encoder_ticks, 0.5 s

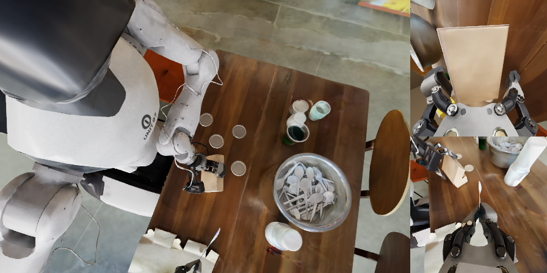R joints -92 -18 77 -89 -61 -57 -20, 359 -301 174, 31 85 -42, 94 -34 0, 1. L joints 50 -68 1 -110 96 13 -81, 303 7 73, 62 -10 -78, -78 -21 -60, 120. Camera 325 -135 999, -10 29 -95, 94 33 0
1003,1848,2920,1036,1352,1397,1819,1,2615,1269,2060,801,3140,2201,1126,120

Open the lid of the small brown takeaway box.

1003,1848,2920,1036,1352,1397,1819,0,2571,1388,1833,766,2646,2000,1257,120
